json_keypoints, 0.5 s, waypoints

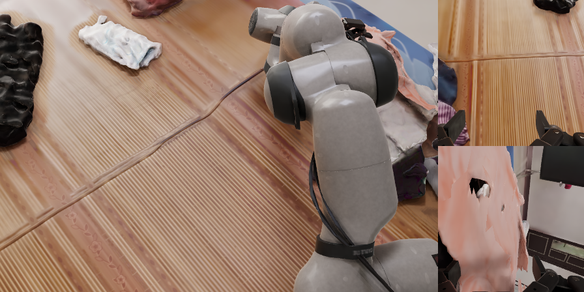R 486 -861 91, -46 -80 -40, -1 -44 90, 89. L 346 342 346, 46 0 -89, -1 -100 0, 89. Camera -33 40 1059, 44 -33 -84, -60 -80 0
{"right": {"points": [540.5, -765.2, 138.8, 486.3, -836.5, 42.2, 484.8, -884.6, 139.8]}, "left": {"points": [290.3, 342.3, 452.3, 345.7, 287.5, 346.0, 346.4, 396.6, 346.1]}}

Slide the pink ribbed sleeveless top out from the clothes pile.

{"right": {"points": [538.0, -765.4, 141.1, 484.8, -835.0, 42.7, 482.9, -885.1, 139.3]}}
